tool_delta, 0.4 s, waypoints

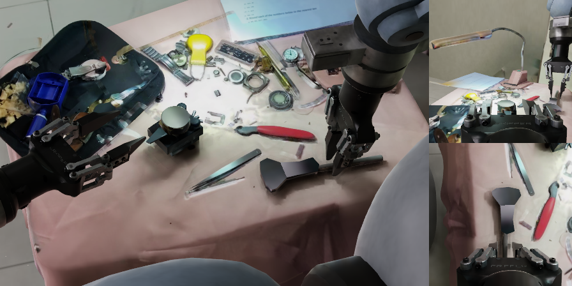R 178 833 583, -9 100 -3, -23 1 97, 25. L -95 756 579, 75 14 64, 65 0 -76, 52. Camera 848, 2 80 59, 100 -2 0

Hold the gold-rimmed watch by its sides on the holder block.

R501501470500500500501 L500502501500500500501
